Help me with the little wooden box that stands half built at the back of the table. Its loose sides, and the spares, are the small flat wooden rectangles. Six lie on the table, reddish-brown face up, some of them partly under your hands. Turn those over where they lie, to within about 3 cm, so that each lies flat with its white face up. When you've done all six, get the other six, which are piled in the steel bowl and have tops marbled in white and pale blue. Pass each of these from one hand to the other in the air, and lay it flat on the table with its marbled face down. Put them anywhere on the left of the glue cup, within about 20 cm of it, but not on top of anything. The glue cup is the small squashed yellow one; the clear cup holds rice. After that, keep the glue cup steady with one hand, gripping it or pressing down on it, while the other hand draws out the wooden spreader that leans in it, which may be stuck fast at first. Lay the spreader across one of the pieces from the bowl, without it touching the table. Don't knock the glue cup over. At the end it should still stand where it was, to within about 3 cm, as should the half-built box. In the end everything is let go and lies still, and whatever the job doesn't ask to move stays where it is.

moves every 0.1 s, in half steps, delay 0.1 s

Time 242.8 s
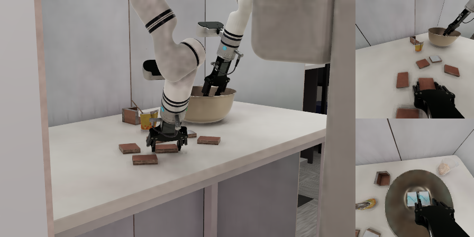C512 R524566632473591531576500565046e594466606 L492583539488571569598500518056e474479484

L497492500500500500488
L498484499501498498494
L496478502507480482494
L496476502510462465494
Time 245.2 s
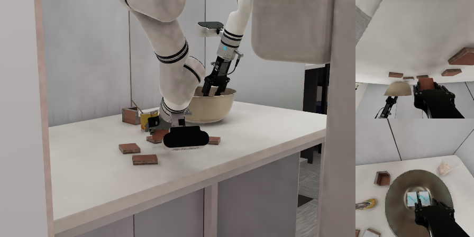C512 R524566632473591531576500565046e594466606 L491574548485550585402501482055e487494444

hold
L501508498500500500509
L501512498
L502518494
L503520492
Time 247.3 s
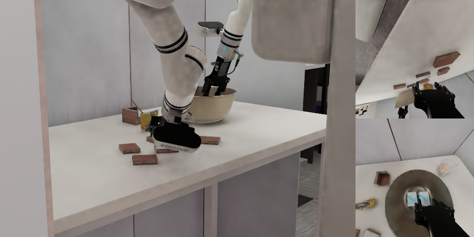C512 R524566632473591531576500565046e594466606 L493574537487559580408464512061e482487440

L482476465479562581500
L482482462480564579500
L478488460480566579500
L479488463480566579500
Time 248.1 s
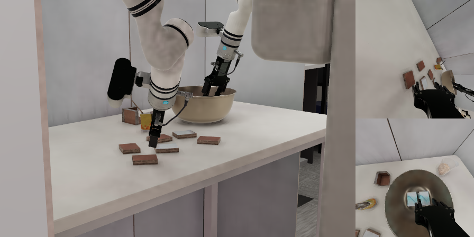C512 R524566632473591531576500565046e594466606 L487569521488566574524429567061e469472445

L484502469486558563500
L487504472487556558500
L486506473488550554500
L487508477490546548500
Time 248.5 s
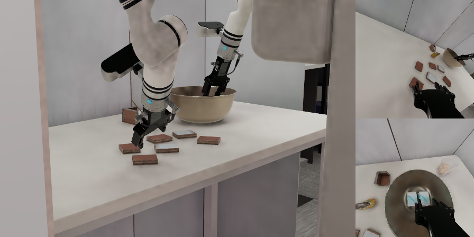C512 R524566632473591531576500565046e594466606 L484570515489569572577460550061e466468449

L489510481490542541500
L493512487491538537500
L495512493493532531500
L498512496494524523500
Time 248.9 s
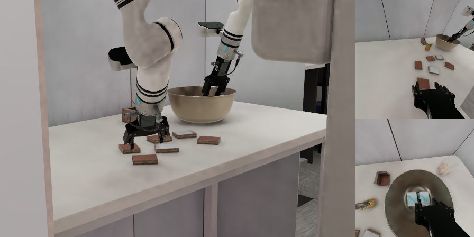C512 R524566632473591531576500565046e594466606 L482573511489570570596489526061e466468451

L500508500496516515500
L500506500498508509500
L499502502499504504500
hold
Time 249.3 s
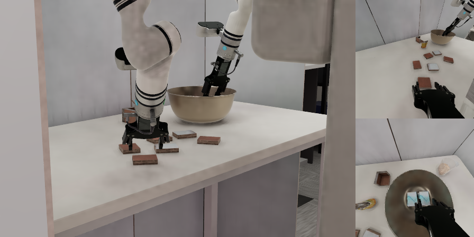C512 R524566632473591531576500565046e594466606 L482574510489571570599499516061e466468453

hold
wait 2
L499504507
L498506516
L497516523
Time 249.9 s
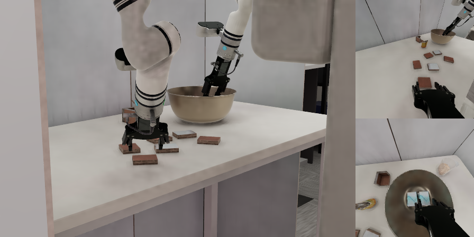C512 R524566632473591531576500565046e594466606 L482575511489571569599499516061e466469453

L496524527
L501526518
L503522510
L502520501
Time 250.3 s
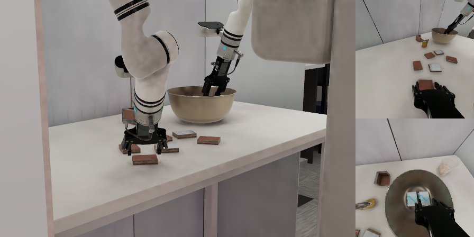C512 R524566632473591531576500565046e594466606 L481579515489571569599500516061e467472456

L502518501
L502514501
L504510501
L504506501500502500494
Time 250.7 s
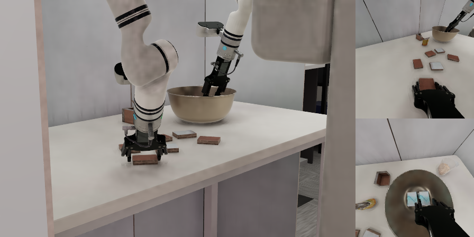C512 R524566632473591531576500565046e594466606 L481582515489571569599500516061e468475457

L503504500500502500494
L500502500500500500488
L502502501500500500488
L502494501500500500488
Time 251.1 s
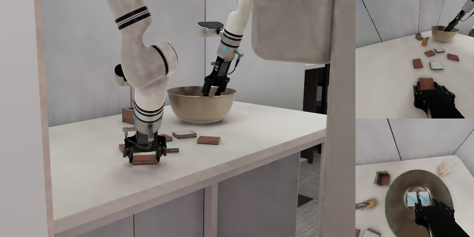C512 R524566632473591531576500565046e594466606 L481583515490571570599500515055e468475457

L503486500501498498494
L497478500505480481494
L494474501509464463494
L496478502514446447504
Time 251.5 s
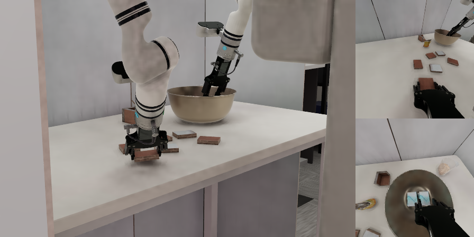C512 R524566632473591531576500565046e594466606 L481579516490570571595484529055e468473455

L497484500517434434500
L499486502519432428500
L495486503519434428500
L495488506517436427500
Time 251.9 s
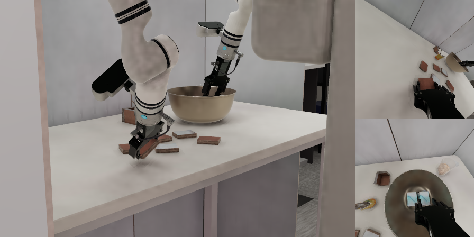C512 R524566632473591531576500565046e594466606 L482575517490565575547437561055e468473449

L497490508517436427500
L497490510517438427500
L497492513520438424500
L498494516520440424500
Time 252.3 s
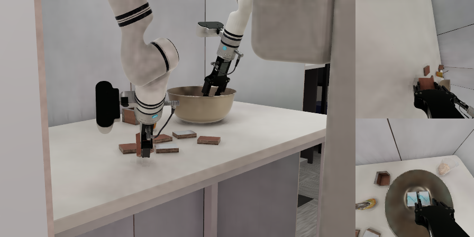C512 R524566632473591531576500565046e594466606 L481574519489562578482422559055e470474446

L500496516520442424500
L499498517521444422500
L500500516521444419500
L500504516521446419500
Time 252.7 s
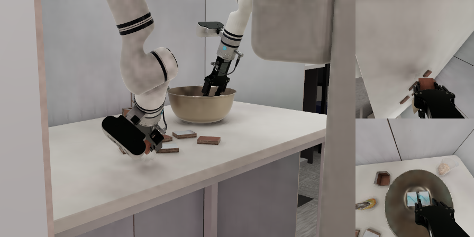C512 R524566632473591531576500565046e594466606 L481573522489556582419447525055e472477446

L500506516521448419500
L501506511517462440500
L502506507512474459500
L502504501505486478500
